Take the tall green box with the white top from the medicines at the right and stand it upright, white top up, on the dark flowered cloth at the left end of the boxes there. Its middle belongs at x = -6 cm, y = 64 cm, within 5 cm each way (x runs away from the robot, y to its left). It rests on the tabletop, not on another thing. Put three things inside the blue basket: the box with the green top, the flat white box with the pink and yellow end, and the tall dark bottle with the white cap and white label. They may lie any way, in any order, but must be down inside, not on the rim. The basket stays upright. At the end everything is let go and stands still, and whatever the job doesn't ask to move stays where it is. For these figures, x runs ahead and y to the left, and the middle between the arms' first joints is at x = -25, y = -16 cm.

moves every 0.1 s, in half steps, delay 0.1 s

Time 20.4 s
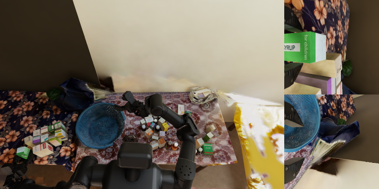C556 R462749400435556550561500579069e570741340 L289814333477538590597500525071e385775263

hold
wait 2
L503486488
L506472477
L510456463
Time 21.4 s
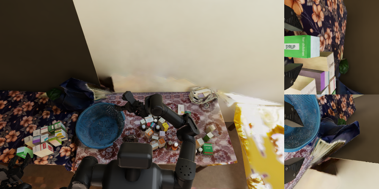C556 R462749400435556550561500579069e570741340 L292802322477538590597500525072e390776254

L512434443
L508460465
L501484488
hold
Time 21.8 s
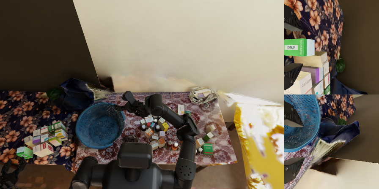C556 R462749400435556550561500579069e570741340 L294793315476538589597501525072e392775248

hold
R508502505498504502500e502504498
R527508515495510506500e513518489
R555520530491518513500e529538475
R592536546486526517500e547556459
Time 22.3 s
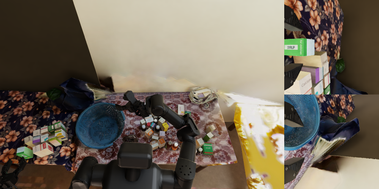C556 R465749402436556552564503577069e572743338 L294793315476538590597501525072e392775248

R625552555484536518500e558566442
R657568558484544518500e570570425
R686586549482548516500e578570408
R715598538483552512500e581562394
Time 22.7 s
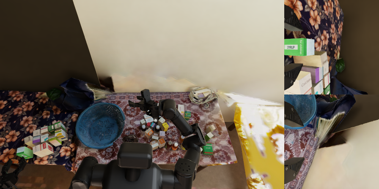C556 R491760412443554562580518557069e584755326 L294793315476538590597501525072e392775248

R735602520485554507500e583548382
R747602499486556499500e581530376
R746592477489552493500e577510377
R733576460491546487500e571492381
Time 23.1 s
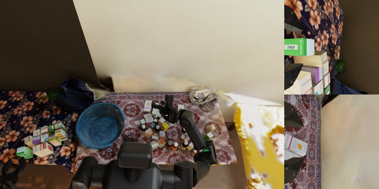C556 R544780415472560575596524517069e601762302 L294793315476538590597501525072e392775248

R716556450492542481500e563476392
R688534447494534477500e556464407
R658516448496526477500e548456421
R625504455498520480500e539456438
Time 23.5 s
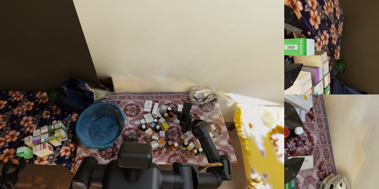C556 R582787406499564576599511492069e613757283 L294793315476538590597501525072e392775248

R594496463500516482500e531458453
R565494475499510486500e521466468
R536496486499504490500e512480483
R515498493e505492492
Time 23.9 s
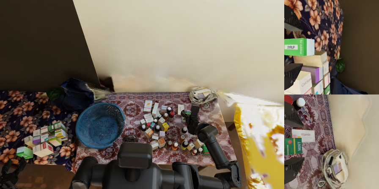C556 R596787401511564576599501485069e617751276 L294793315476538590597501525072e392775248

hold
hold
hold
hold
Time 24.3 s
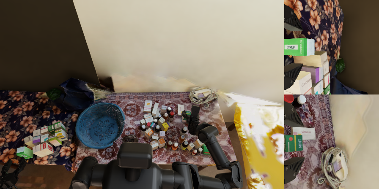C556 R597786400512564576599500484069e618751275 L294793315476538590597501525073e392775248

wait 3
R503528508
R505558515500498500500
R499552506
R499544506
R503548512500498502500
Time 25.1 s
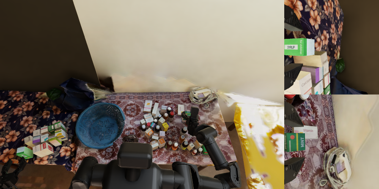C556 R598794403512563577599499485069e616753275 L294793315476538590597501525072e392775248

R499556510
R499548510
R497536510
R497532508
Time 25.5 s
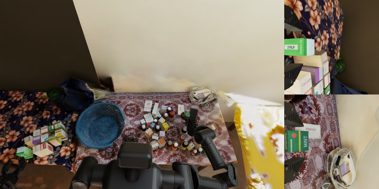C556 R599803405511564576599500486069e615756275 L294793315476538590597501525072e392775248

R498516504500500500460
R498506502500500500460
R498500502500500500460
R500502500498500500460
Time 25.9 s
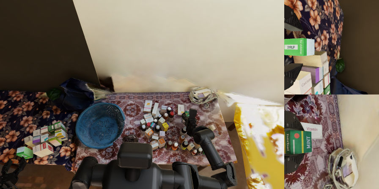C556 R598806405511564576599500486043e614757276 L294793315476538590597501525073e392775248

R498502500500500502460
R500502500500500502460
R500502500500500500460
R500486500
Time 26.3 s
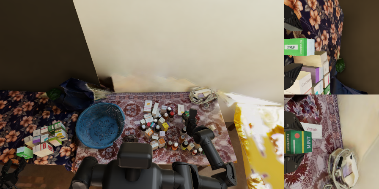C556 R598806406511564576599500486043e614757276 L294793315476538590597501525073e392775248

R500470500
R500442502
R501420506
R503440508
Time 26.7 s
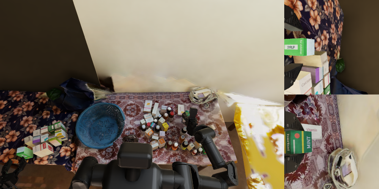C556 R598800404511565575599500486043e615755277 L294793315476538590597501525073e392775248

R501472506
R500494500
R500496500
R500496502
R500496502
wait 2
R482458496
R463420492500498500490
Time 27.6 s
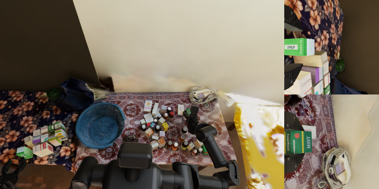C556 R598795405511565575599500486043e616753278 L294793315476538590597501525073e392775248

R444400498504492500490
R436408499504488498490
R432434497502486498490
R432452497502486500490
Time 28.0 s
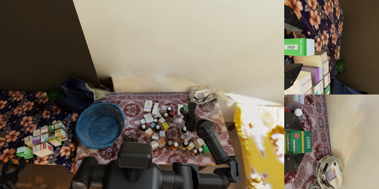C556 R587778403507564576600500491043e617750283 L294793315476538590597501525073e392775248

R438464498500486500490
R434472497500486500490
R428478497502484500490
R426484496500484500490
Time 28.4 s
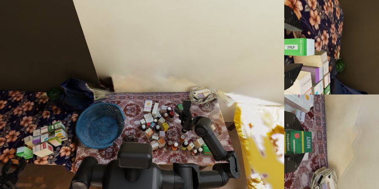C556 R574771402500564577600500501043e617748288 L294793315476538590597501525073e392775248

R426490496500482500490
R424490498502482500490
R426494496500482500490
R426494496500482500490
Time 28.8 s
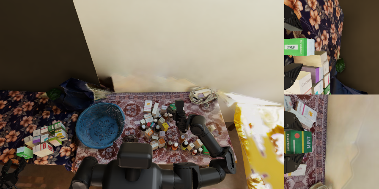C556 R559769401491564576599500513043e614750294 L294793315476538590597501525073e392775248

R424494498500482500490
R426496496500482500490
R426494496500482502490
R424494496500482500490
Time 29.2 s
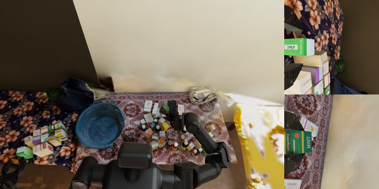C556 R545768401481564574597500525043e610752301 L294793315476538590597501525073e392775248

R426496496500482500490
R424496496500482500490
R424496496500482500490
R426496496500482502490
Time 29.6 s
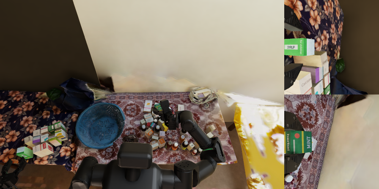C556 R530767400472564571593499537043e604754309 L294793315476538590597501525073e392775248

R426496496500482502490
R426496496500484500490
R426496494500484500490
R426494496500482500490
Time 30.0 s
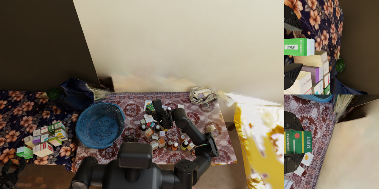C556 R514767398462564567587500549043e597755317 L294793315476538590597501525073e392775248

R426494496500482500490
R428494497502482500490
R426496496500482500490
R424498494500482500490
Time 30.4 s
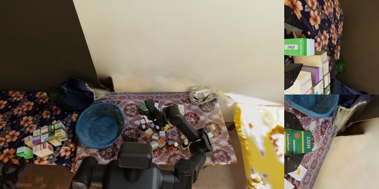C556 R500766398454564562580500559043e589755323 L294793315476538590597501525073e392775248

R426496494500482500490
R426496494500482500490
R426494496500484498490
R426496494500484498490e469476531
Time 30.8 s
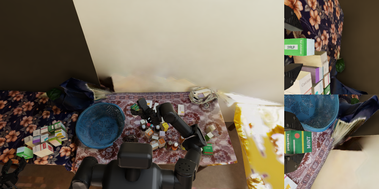C556 R485765397447564556573500569043e581753329 L294793315476538590597501525073e392775248

R426496494500482500490e471472529
R428494499502482500490
R428494497500484500490
R426498494500482498490
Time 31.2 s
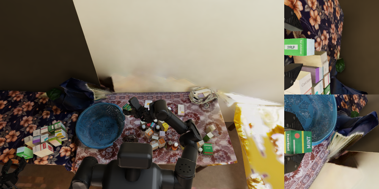C556 R473764396441564550565500576043e575750334 L294793315476538590597501525073e392775248

R426500494500482498490e465470527
R428500495500484500490e471466523
R432506499502484500490
R430516499502484498490
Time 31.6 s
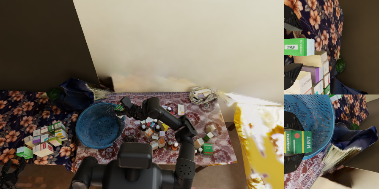C556 R458764395435564542555500584043e568745339 L294793315476538590597501525073e392775248

R430520497500486498490
R434528497500488500490
R438538500500488500490e471488509
R444546498498488500490e475486507
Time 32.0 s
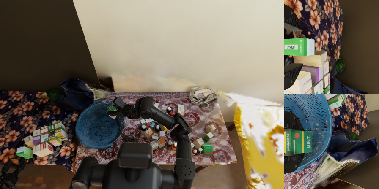C556 R445769394432564535546500589043e560743341 L294793315476538590597501525073e392775248

R454552501500492498490
R461560504502496498490
R462564500500494498490
R470572499
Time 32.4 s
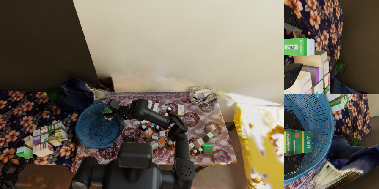C556 R435780395430564531540499591043e555744341 L294793315476538590597501525073e392775248

R476572502
R480570500
R486548495e494504499
R490538497e498498500
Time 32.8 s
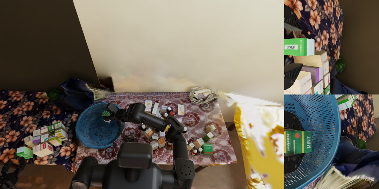C556 R431792395430564531540500592043e552747340 L294793315476538590597501525073e392775248

R492534503
R493534505
R490530499
R492526497
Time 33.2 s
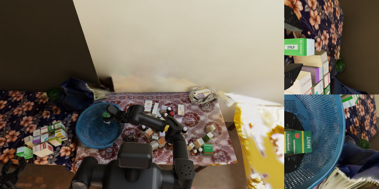C556 R430797396430564531540499592043e551747340 L294793315476538590597501525073e392775248

R494520497
R494516497
R494514497
R494516497e498494502
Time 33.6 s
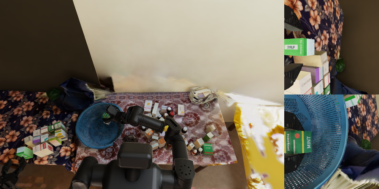C556 R429800397430564531540500592043e550748340 L294793315476538590597501525073e392775248

R494516497e498494504
R498514502
R498504502
hold
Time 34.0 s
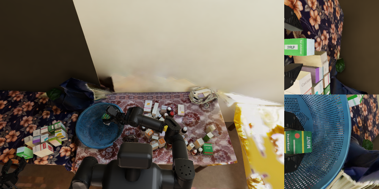C556 R429803396430565531540500592043e549748340 L294793315476538590597501525073e392775248

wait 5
R500500502500500500521
R500500502500500500521
R500500500500500500519
R500502498500500500509
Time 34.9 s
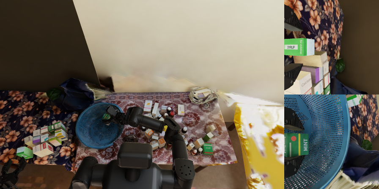C556 R428802396430564531540500592057e549748340 L294793315476538590597501525073e392775248

hold
hold
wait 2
R506486497
R515468493
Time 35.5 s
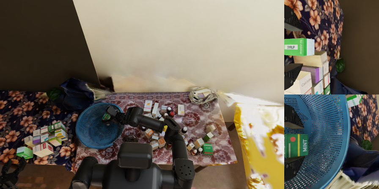C556 R428802396430564531540500592063e550748340 L294793315476538590597501525073e392775248

R523450492
R525434495
R527426493
R529420491
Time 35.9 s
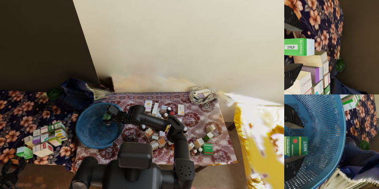C556 R433792393430565530540500592063e555744341 L294793315476538590597501525073e392775248

R531416491500500500515
R531414491500500500515
R518444498502500500512
R508478503502500500505
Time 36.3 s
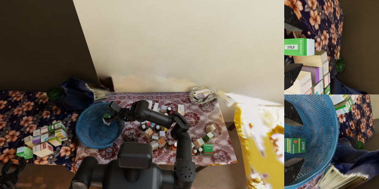C556 R438777392430564531540500592077e560739343 L294793315476538590597501525073e392775248

hold
hold
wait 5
R511502507500504500500e508502499
R543508531498512500500e527500495
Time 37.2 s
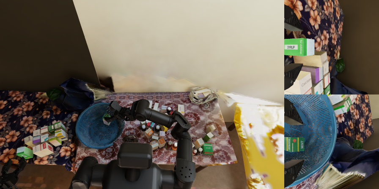C556 R439777392430565531540500591078e561738343 L294793315476538590597501525073e392775248

R588518559496524498500e553496491
R638526587494536495500e578492484
R679530597492544495500e597488474
R719528603492552495500e610484463
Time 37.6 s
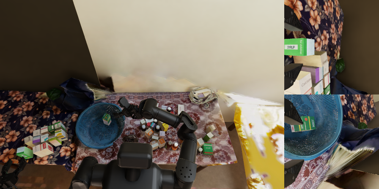C556 R460781404438567541557502582078e572737340 L294793315476538590597501525073e392775248

R752528594493560493500e618478450
R776524577491564493500e619474436
R788518554489566493500e612470425
R794510530491568493500e605468416
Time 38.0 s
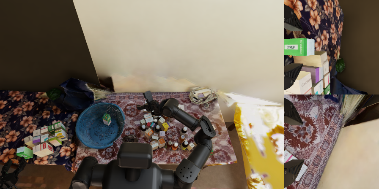C556 R511787421463573557586504551078e595733329 L294793315476538590597501525073e392775248

R783502503491566493500e594466409
R762500479490562495500e578468410
R727494465492554495500e563472416
R687494457492546495500e548476427
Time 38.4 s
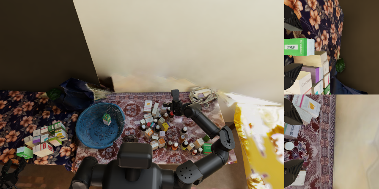C556 R572788419497579561600502503078e614726311 L294793315476538590597501525073e392775248

R637494462494534497500e532480443
R579494474498520500500e518488464
R533496489500508500500e508496485
R506500499
